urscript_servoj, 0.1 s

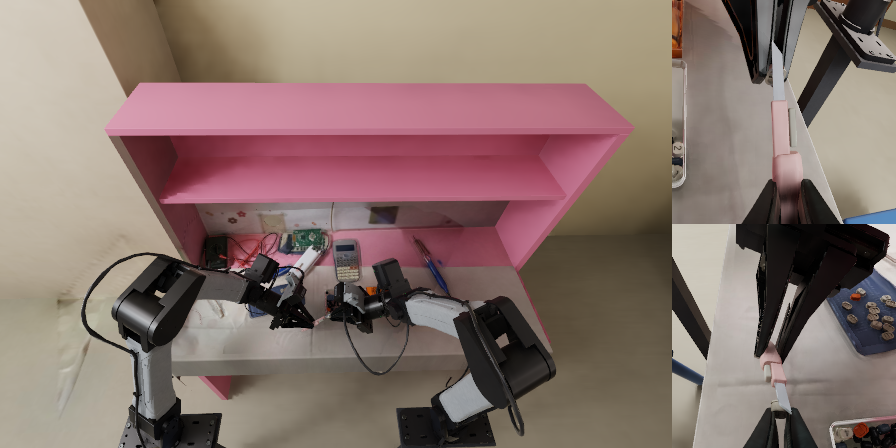R joints 23 88 36 -3 -51 -47, 236 -65 92, 3 86 -51, 100 -4 -1, 7. L joints -29 115 55 -10 69 48, 235 2 64, -34 -88 -33, -91 23 34, 11. Camera -127 -44 873, 65 -3 -76, -3 -100 2
servoj([0.4075, 1.5277, 0.6269, -0.0438, -0.8920, -0.8121]) # right
rq_move(237) # right
servoj([-0.5012, 2.0059, 0.9661, -0.1807, 1.2085, 0.8336]) # left
rq_move(225) # left

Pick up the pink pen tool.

servoj([0.4101, 1.5281, 0.6299, -0.0460, -0.8934, -0.8133]) # right
rq_move(245) # right
servoj([-0.5091, 1.9984, 0.9427, -0.1553, 1.2057, 0.8149]) # left
rq_move(255) # left
